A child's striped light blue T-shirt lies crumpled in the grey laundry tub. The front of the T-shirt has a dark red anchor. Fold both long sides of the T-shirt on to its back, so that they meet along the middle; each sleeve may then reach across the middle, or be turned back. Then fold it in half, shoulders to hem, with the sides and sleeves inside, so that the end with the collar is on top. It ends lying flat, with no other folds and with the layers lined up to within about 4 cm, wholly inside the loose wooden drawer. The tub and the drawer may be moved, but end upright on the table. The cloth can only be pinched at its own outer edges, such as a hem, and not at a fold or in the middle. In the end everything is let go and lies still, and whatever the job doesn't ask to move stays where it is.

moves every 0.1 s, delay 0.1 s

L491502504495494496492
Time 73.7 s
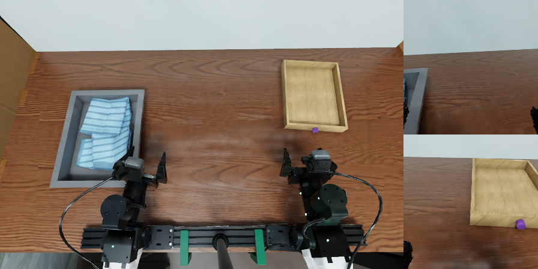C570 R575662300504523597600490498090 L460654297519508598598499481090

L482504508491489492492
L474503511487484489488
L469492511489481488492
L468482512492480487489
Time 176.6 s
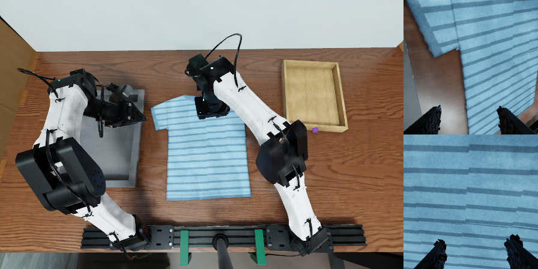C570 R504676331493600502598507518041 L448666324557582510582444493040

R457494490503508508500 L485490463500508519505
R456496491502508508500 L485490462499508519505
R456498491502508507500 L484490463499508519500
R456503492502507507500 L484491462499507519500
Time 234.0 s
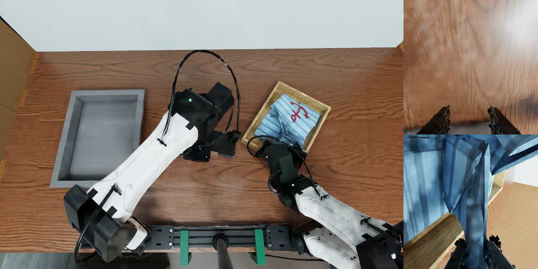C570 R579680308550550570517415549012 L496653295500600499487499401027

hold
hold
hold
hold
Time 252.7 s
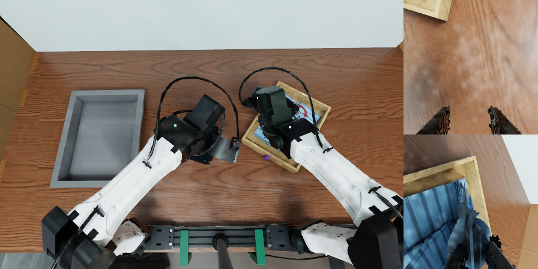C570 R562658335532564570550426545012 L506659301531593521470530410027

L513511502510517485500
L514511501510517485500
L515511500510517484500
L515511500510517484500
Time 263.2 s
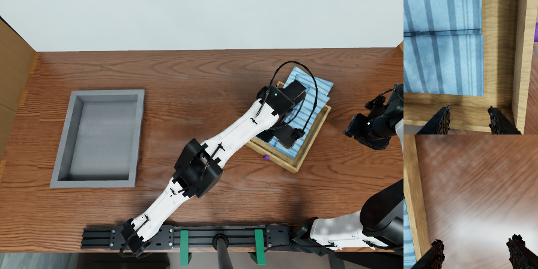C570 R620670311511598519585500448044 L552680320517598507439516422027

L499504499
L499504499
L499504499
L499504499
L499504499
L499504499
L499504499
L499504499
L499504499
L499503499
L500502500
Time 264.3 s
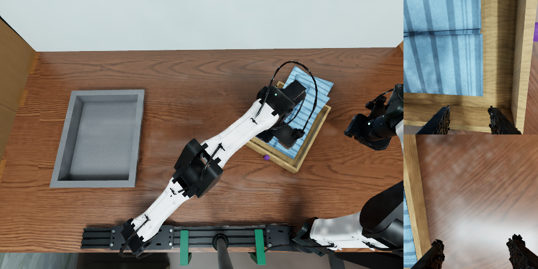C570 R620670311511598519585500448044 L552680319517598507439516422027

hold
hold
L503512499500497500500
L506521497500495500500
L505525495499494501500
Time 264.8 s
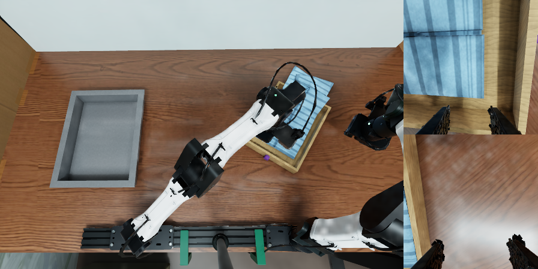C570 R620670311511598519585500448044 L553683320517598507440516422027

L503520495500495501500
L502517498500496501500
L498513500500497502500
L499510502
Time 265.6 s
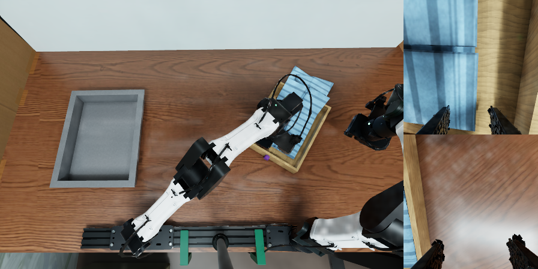C570 R620670311511598519585500448044 L554692318516599507444514419027

L498510500
L499506501
L499503501
hold
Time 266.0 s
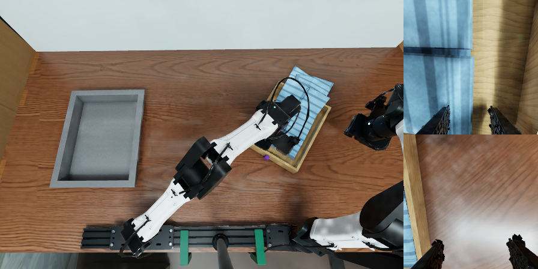C570 R620670311511598519585500448044 L554695317515599506444514419027

hold
hold
hold
L499503500
L498505499
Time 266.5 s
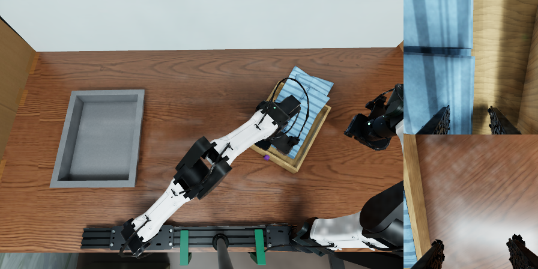C570 R620670311511598519585500448044 L554696318515599507444514418027

L497506498
L497506498
L497505498
L497505498
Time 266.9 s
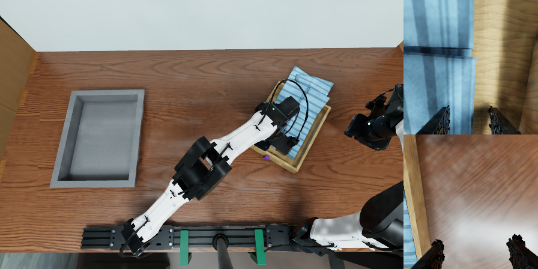C570 R620670311511598519585500448044 L554696318516598508444516419027

L497505498
L497505498
L497505498
L497505498
L497505498
L497505498
L500501500
L503496502
L503496502499500500473
L504496503500500499473
L502498501500500500489
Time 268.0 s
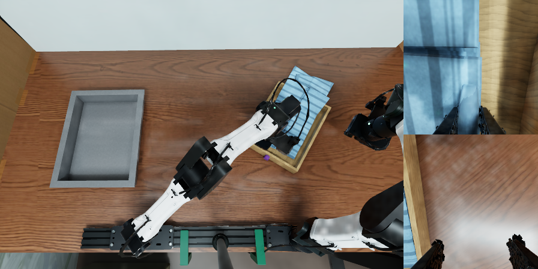C570 R620670311511598519585500448044 L554696318515599508444515419012

L502498501500500500489
L502498502500500500489
L502498502
L502498502
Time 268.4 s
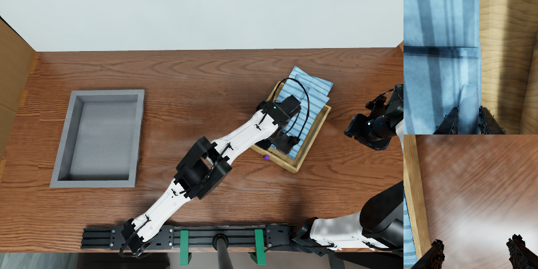C570 R620670311511598519585500448044 L554696318515599507444515418012

L501498501
L501498501
hold
hold
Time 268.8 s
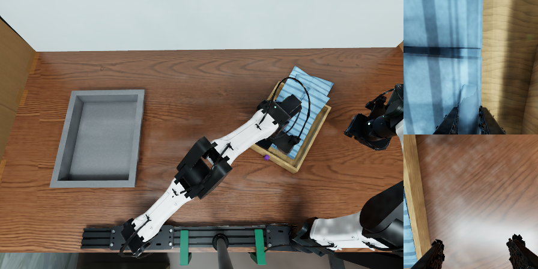C570 R620670311511598519585500448044 L554695318515599508444515418012

hold
hold
L500501500500500500521
L500501500500500500521
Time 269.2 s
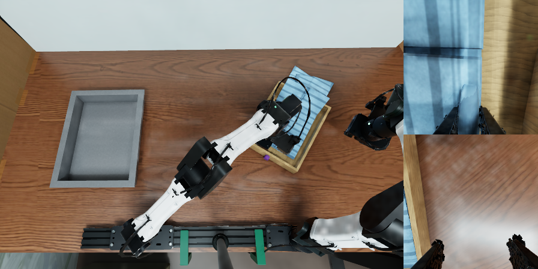C570 R620670311511598519585500448044 L554695318515599508444515418014

L500500500500500500516
hold
hold
hold
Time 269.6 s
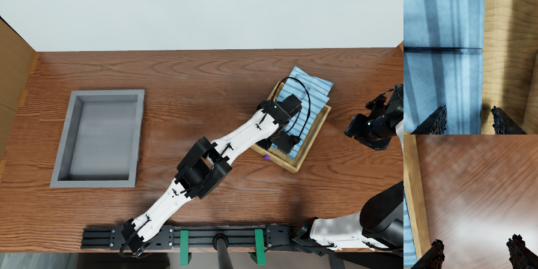C570 R620670311511598519585500448044 L554695318515599508444515418032

L500498500
L500495500
L500495500500500500468
L501497500500500499468
L500499500500500500490
L500499500500500500489
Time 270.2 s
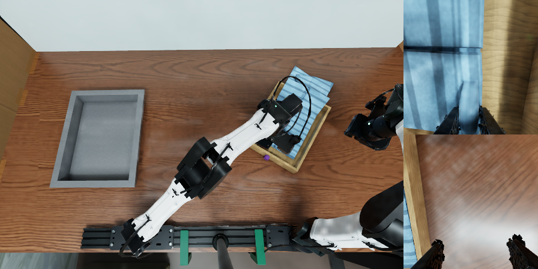C570 R620670311511598519585500448044 L554694318515599508444515418012

L500499500500500500489
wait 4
L500488500501500499490
L500476500502500498490
L501465500504500497490
L503455502506500495490
L504445503508500493490
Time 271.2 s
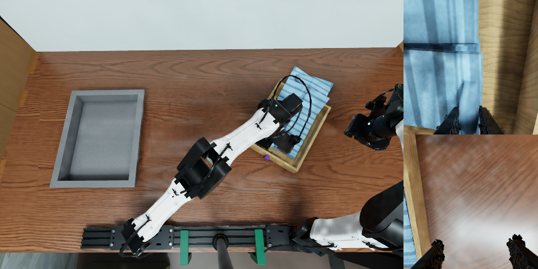C570 R620670311511598519585500448044 L553693318514599507444513418012

L505436504509500492490
L504445504508500492490
L504459503507500494490
L502473502505500496490
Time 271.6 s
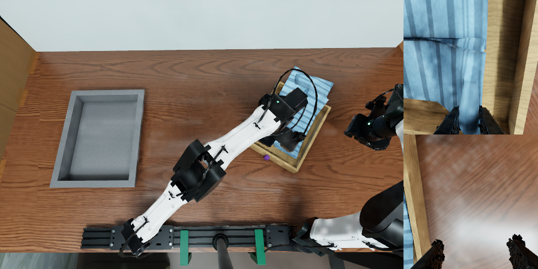C570 R620670311511598519585500448044 L554683318517598511444519419012

L501480501504500497490
L501480501503500496490
L501480501503500496490
L501482501503500497490
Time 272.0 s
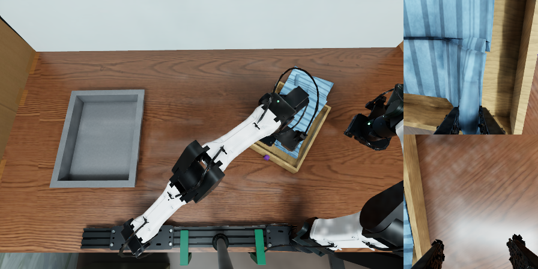C570 R620670311511598519585500448044 L554680318518598513444521420012

L500489500
L499498499
L499503499
L499504499
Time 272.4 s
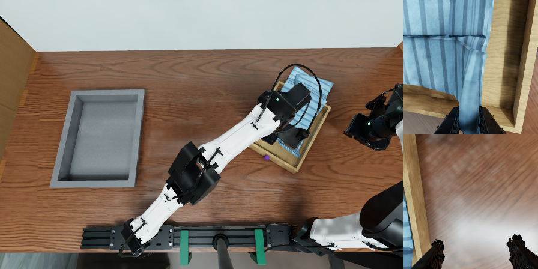C570 R620670311511598519585500448044 L554676318521597515445524420012

hold
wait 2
L500495500499492497490
L499488501499485493490
L498480501498479490490
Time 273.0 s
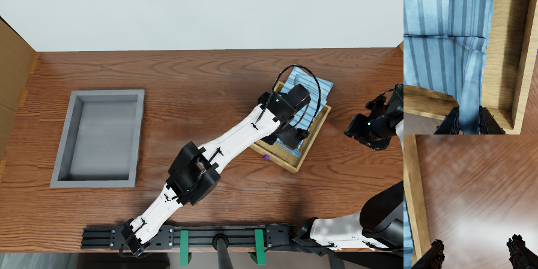C570 R620670311511598519585500448044 L554677318521597515448524418012

L498473501498476489490
L498471501498475488490
L498474502497474487490
L497477502496474487490
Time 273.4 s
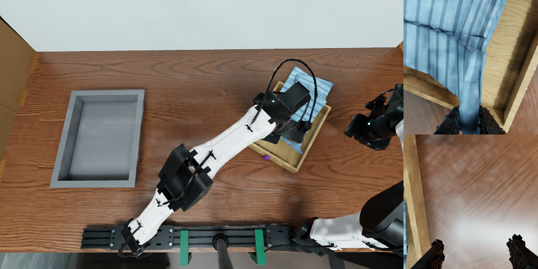C570 R620670311511598519585500448044 L554670318527594521470529409012

L496478502496474487490
L496477502495474487490
L496475502495474486490
L497474503495474485490
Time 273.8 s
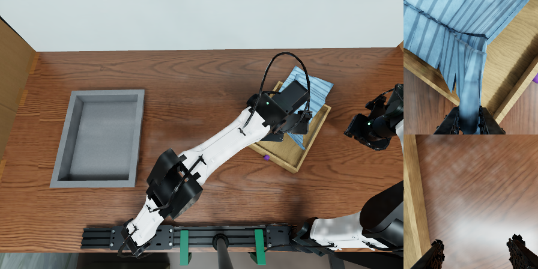C570 R620670311511598519585500448044 L554663318534590526497529404012

L496474503495474485490
L495475504495475485490
L494475505495475485490
L494475506494475485490
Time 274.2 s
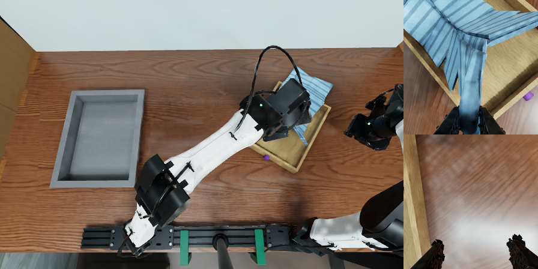C570 R620670311511598519585500448044 L554655318541586532524524406012

L493474507494476484490
L493474509494476483490
L491473510494476483490
L490473512494476482490
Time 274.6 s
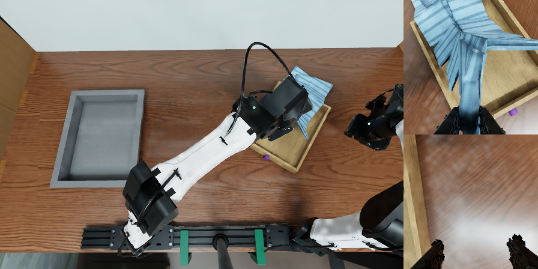C570 R620670311511598519585500448044 L554647318547580537547513413012

L489473513494476482490
L488473513494477482490
L488472514494478481490
L487472515494479481490
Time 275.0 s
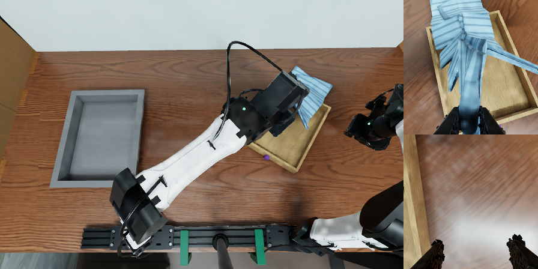C570 R620670311511598519585500448044 L553639320553572545566498424012

L486472515494479480490
L486472516494480480490
L486472517493480479490
L485472519493481479490
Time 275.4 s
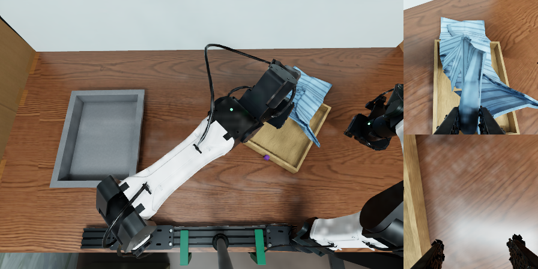C570 R620670311511598519585500448044 L552629323558562552576480439012

L484471519494482478490
L484470519494483478490
L485470519494484477490
L485469521495485477490
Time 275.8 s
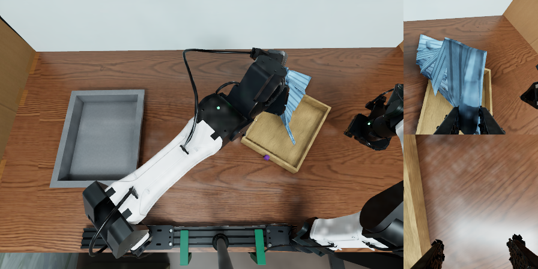C570 R620670311511598519585500448044 L549620328562551560579459454012

L484469522495486477490
L484468523496488476490
L484466523497489475490
L484465524498490475490
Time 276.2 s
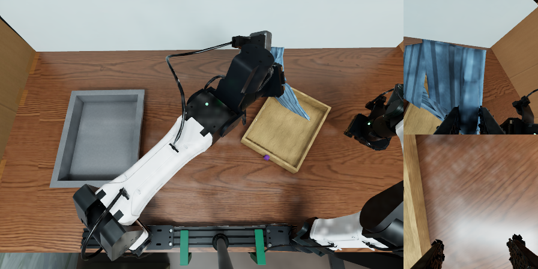C570 R620670311511598519585500448044 L545609335564536569571439465012

L485465525498492475490
L485463528500493475490
L485462531501494475490
L486460534503495476490
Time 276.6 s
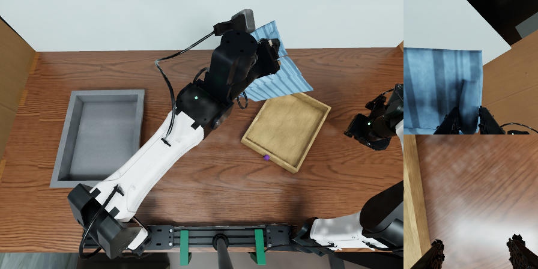C570 R620670311511598519585500448044 L541596343564516575555422470012

L488460538505496476490
L489459543507497477490
L489461545508498479490
L488461547511499481490
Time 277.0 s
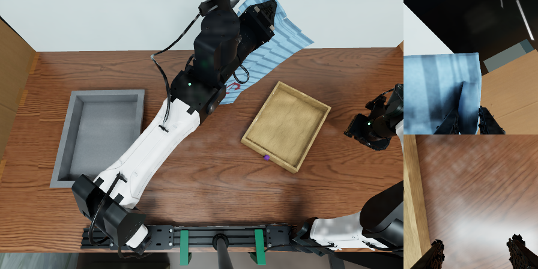C570 R620670311511598519585500448044 L536580353560491579533413465012

L488458547514499483490
L488457547516499485490
L488457547518498487490
L492475533512499492490
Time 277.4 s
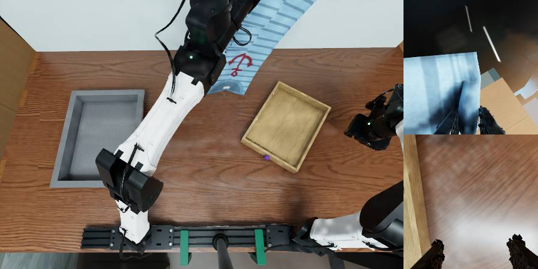C570 R620670311511598519585500448044 L532563368553465577516415450012

L495494519506500497490
L498502509
L499500505
L499500505
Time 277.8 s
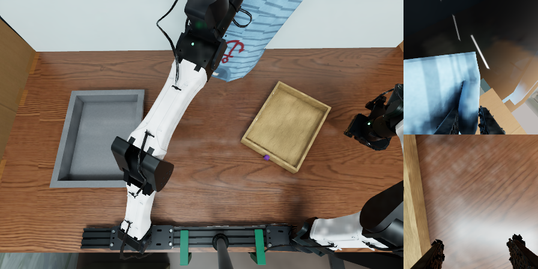C570 R620670311511598519585500448044 L531560373551458575512417445012

L499501506
L498503506
L499505507
L499505505
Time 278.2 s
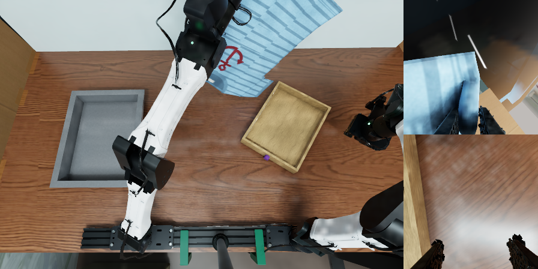C570 R620670311511598519585500448044 L531559373551456574512418443012

L500502502
hold
hold
hold
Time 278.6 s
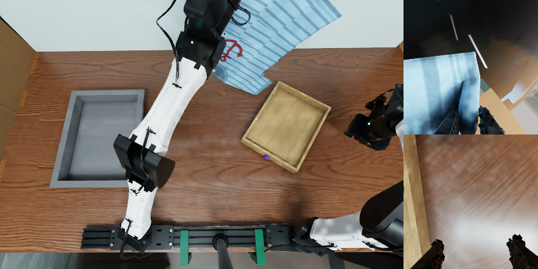C570 R620670311511598519585500448044 L531560374551457574512418444012

hold
hold
hold
hold
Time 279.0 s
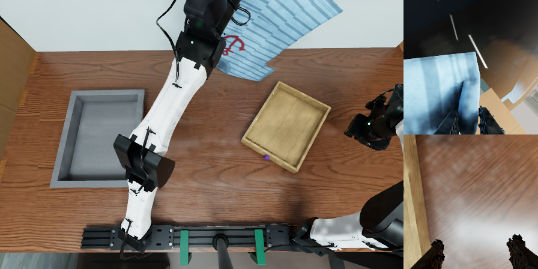C570 R620670311511598519585500448044 L531560374551456574512418444012

hold
hold
hold
hold
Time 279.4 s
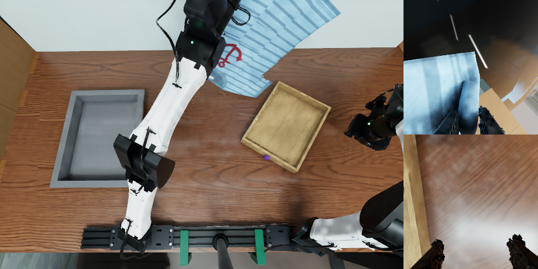C570 R620670311511598519585500448044 L531560374551456574512418443012

hold
hold
hold
hold
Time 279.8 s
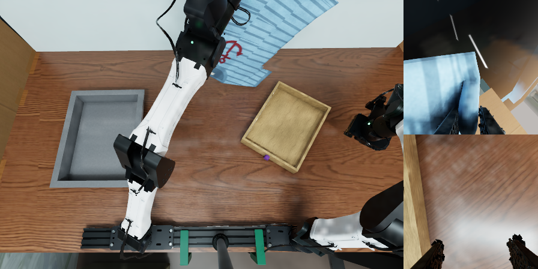C570 R620670311511598519585500448044 L531560374551456574512418443012

hold
hold
hold
hold
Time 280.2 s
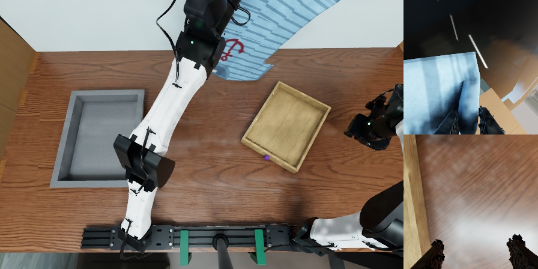C570 R620670311511598519585500448044 L531560374551456574512418443012

hold
hold
hold
hold
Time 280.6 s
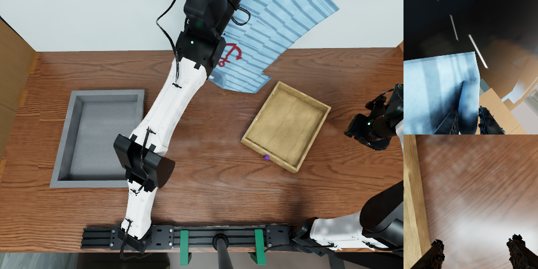C570 R620670311511598519585500448044 L531560374551456574512418443012

hold
hold
hold
hold
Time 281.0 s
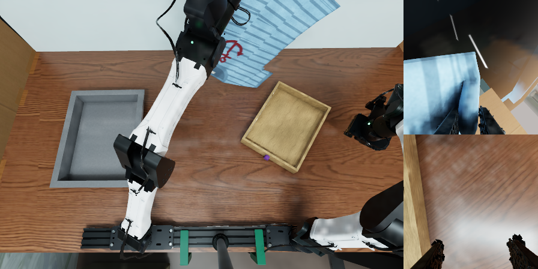C570 R620670311511598519585500448044 L531560374551456574512418443012

hold
hold
hold
hold
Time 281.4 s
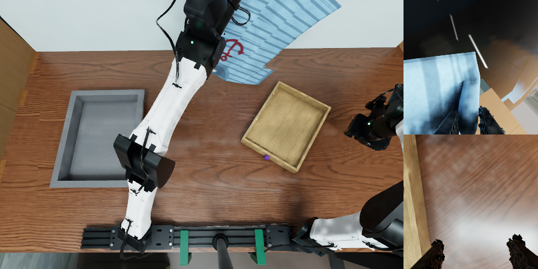C570 R620670311511598519585500448044 L531560374551457574512418443012

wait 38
R485504500
R470507501
R461510499
R458508498
R462505497501504499500
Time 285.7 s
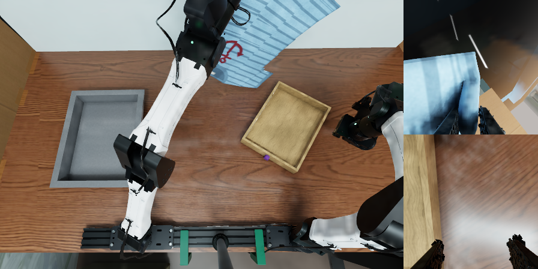C570 R611673312509598518587501451044 L531560374551457574512418443012

R465505497501505499500
R475504496501505499500
R484508495501505498500
R490511495501504498500
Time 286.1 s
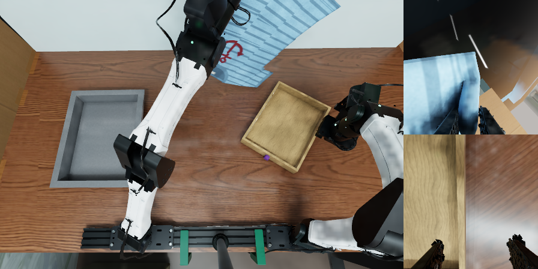C570 R600676312509598518587502450044 L531560374551457574512418443012

R491513494501503498500
R493511495501503498500
R494509494
R494507495
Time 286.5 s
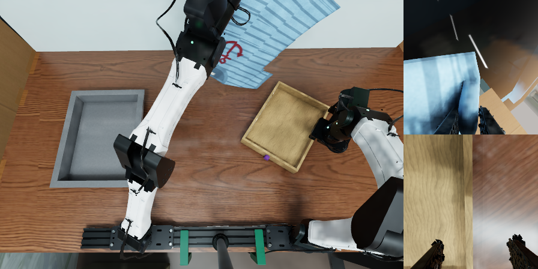C570 R597680312509598519586501449044 L531560374551457574512418443012

R494507495
R495508495
R495509495
R496507494
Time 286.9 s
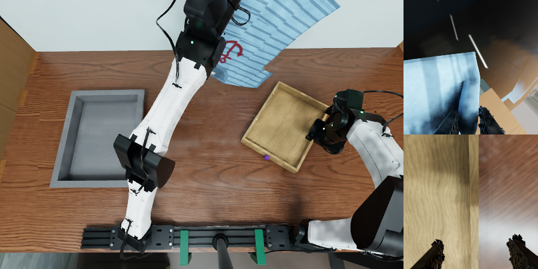C570 R596682312510598519586502448044 L531560374551457574512418443012

R497505494
R499503495
R499503495
R499503495
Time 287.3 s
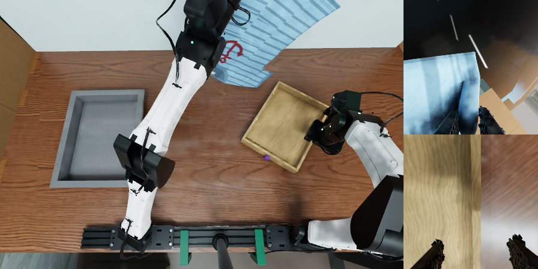C570 R595683312510598519585502448044 L531560374551457574512418443012

R499503495
R499501496
R500499498
R500498500
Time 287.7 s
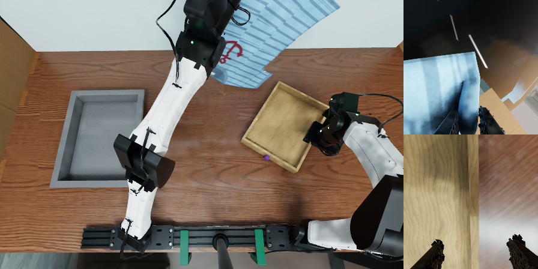C570 R595684311511598518585500447044 L531560374551457574512418443012

R500498500
hold
hold
hold
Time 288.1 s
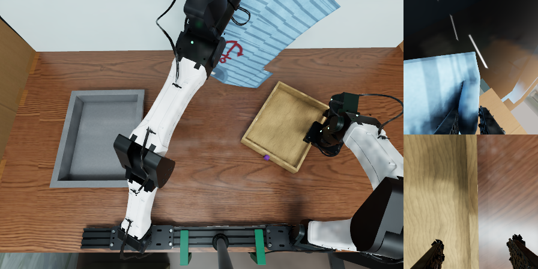C570 R595684311512598519585500447044 L531560374551457574512418443012

hold
hold
hold
hold
hold
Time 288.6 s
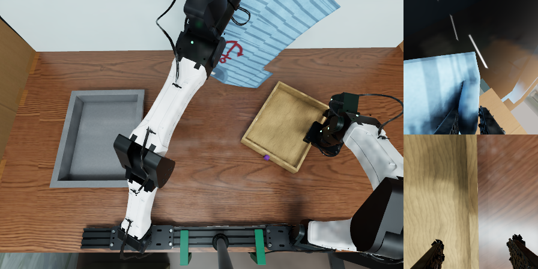C570 R595684311512598519585500447044 L531560374551457574512418443012

hold
hold
hold
hold
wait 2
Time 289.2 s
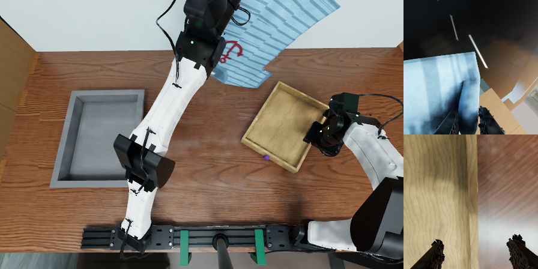C570 R595684311512598519585500447044 L531560374551457574512418443012

hold
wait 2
R500506500
R500512500
R500516499
